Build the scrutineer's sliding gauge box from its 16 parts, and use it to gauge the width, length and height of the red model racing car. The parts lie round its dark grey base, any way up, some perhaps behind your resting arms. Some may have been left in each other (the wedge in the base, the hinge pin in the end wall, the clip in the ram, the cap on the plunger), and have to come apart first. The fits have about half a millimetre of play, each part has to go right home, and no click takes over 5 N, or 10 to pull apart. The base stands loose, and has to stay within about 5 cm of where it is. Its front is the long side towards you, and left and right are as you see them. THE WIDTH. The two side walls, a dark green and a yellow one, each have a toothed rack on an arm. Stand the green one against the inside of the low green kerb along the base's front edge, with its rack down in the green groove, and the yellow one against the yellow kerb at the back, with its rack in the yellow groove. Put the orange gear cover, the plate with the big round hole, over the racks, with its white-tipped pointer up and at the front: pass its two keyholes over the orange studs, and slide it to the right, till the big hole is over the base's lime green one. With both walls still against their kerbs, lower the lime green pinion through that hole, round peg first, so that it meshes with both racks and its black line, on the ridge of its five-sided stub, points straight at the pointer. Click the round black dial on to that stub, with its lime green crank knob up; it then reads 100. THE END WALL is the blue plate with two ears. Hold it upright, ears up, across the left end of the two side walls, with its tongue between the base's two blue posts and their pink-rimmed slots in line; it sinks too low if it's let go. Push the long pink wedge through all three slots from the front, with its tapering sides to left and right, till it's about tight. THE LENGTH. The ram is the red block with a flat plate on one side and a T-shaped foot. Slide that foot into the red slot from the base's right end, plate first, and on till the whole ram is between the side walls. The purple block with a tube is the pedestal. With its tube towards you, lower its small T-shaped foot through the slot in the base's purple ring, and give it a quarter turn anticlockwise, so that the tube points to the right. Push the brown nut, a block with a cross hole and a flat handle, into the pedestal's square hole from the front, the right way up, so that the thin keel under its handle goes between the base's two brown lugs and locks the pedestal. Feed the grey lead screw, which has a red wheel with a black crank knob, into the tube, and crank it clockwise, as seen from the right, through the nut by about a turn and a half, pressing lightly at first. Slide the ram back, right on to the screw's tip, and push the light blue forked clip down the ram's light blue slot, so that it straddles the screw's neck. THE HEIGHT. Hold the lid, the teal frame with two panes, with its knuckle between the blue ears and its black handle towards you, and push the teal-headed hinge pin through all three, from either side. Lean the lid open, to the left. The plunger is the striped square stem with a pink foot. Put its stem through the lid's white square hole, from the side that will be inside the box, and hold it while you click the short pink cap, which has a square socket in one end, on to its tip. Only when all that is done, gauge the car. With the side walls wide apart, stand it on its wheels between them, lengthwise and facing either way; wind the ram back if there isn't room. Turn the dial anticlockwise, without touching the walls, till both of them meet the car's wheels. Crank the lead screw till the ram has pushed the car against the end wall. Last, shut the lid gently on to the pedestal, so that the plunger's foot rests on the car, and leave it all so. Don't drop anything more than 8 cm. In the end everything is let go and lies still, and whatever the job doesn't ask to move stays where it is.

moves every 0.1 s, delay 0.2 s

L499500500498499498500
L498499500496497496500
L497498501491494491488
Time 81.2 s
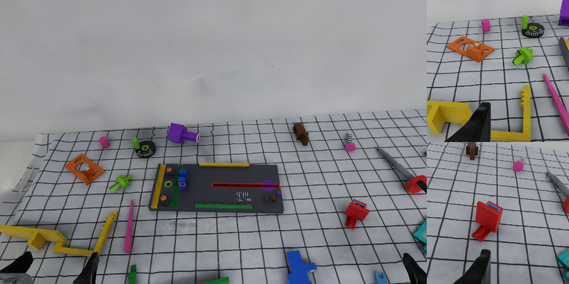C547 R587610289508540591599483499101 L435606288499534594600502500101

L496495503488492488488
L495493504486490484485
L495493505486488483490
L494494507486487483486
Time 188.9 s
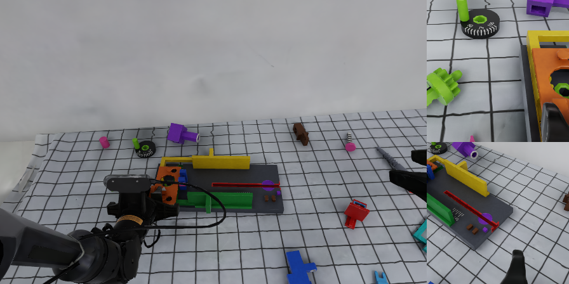C547 R573587316450552569581499559059 L461628333505548588600496497019

L497498497
L497496494
L497492485
L497487477
L497481485503502500500
L497479496505504500500
L497478515508507500500
L496478528510510501500
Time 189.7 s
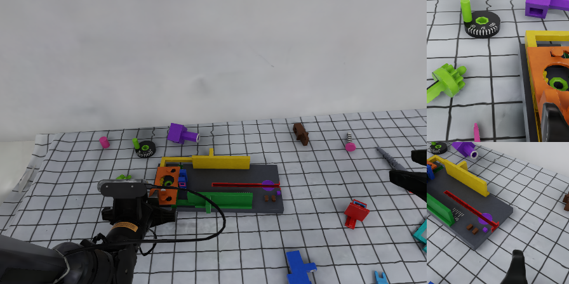C547 R573587316450552569581499559059 L461623329506546589600496495019

L498480530510509500500
L496480533511512500504
L492481536512514501500
L486483534511516502505
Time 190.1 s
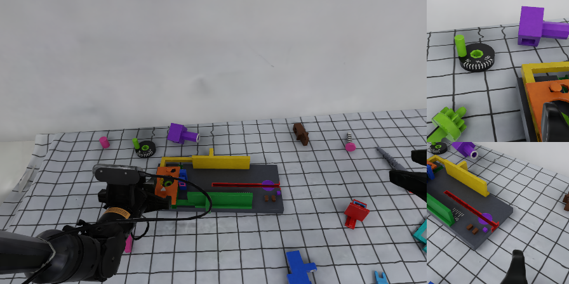C547 R573587316450552569581499559059 L459618337515538591599497485020

L484486530509518502500
L479494521506518502500
L475499514504519503500
L470506503500519503505
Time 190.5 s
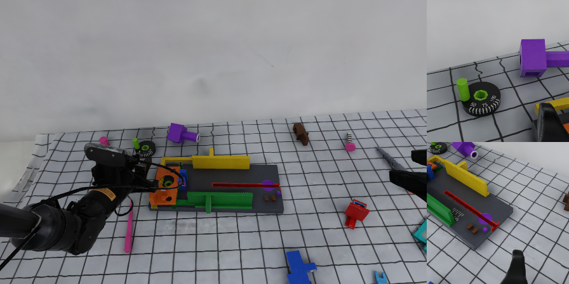C547 R573587316450552569581499559059 L452615349533530590594502465024

L466511495498518504505
L476509493498513502500
L478511487496512502500
L476513483495511502500
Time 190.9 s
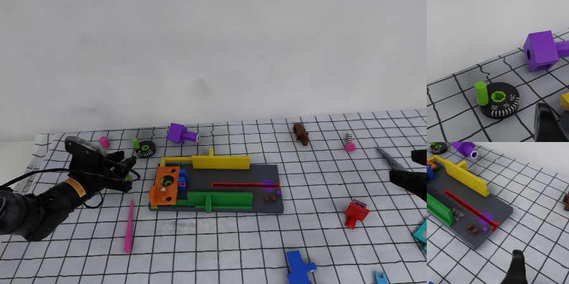C547 R573587316450552569581499559059 L441619348546533582587504450028

L471515481494511502500
L470516478493510502500
L475514478493509501500
L480512479494507501500
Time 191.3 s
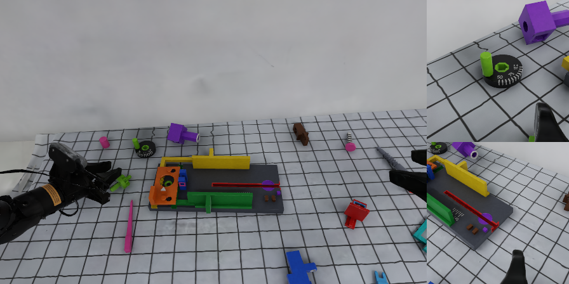C547 R573587316450552569581499559059 L433624344553539575581503441028

L484509482495506500500
L487507485496504500500
L490504489497503500500
L492503491498502500500
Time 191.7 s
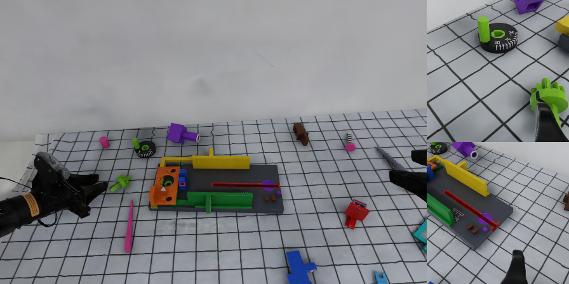C547 R573587316450552569581499559059 L427627338557545569577500436028

L493502493498502499500
L494502493
L494502493498501499500
L494501493
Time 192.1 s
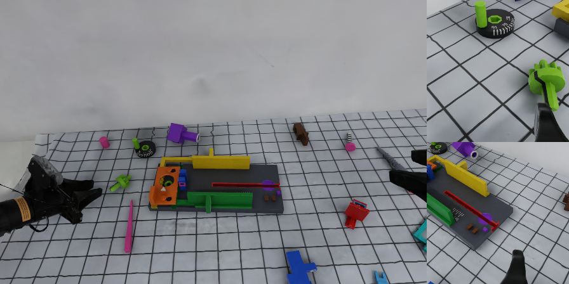C547 R573587316450552569581499559059 L424629335559547566575498434028

L494501493498502499500
L495500495
L498499496
L499499498
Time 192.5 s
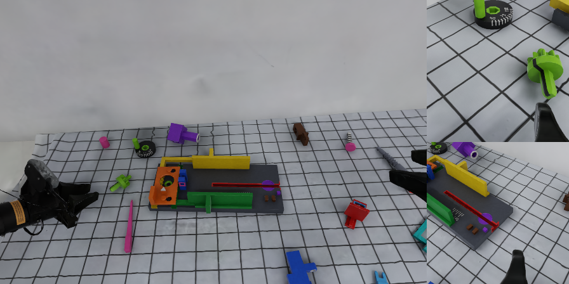C547 R573587316450552569581499559059 L422630333560549564574497433028

L500498499
L500498499
L499498499
L499498499
hold
